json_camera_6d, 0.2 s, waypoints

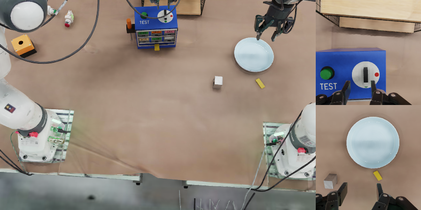R 433 -268 1006, -1 57 82, 100 5 -2, 53. L 25 -410 1037, 0 34 94, 100 -5 2, 35. Camera 1061, 0 -34 -94
{"right": {"position": [0.433, -0.268, 1.006], "rotation": [0.055, -0.821, 0.568, 0.998, 0.052, -0.021], "gripper": 0.053}, "left": {"position": [0.025, -0.410, 1.037], "rotation": [-0.056, -0.941, 0.335, 0.998, -0.054, 0.015], "gripper": 0.035}}

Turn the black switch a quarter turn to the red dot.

{"right": {"position": [0.403, -0.263, 1.014], "rotation": [0.084, -0.842, 0.533, 0.989, 0.003, -0.151], "gripper": 0.054}, "left": {"position": [0.028, -0.405, 1.051], "rotation": [-0.055, -0.940, 0.336, 0.998, -0.053, 0.015], "gripper": 0.035}}
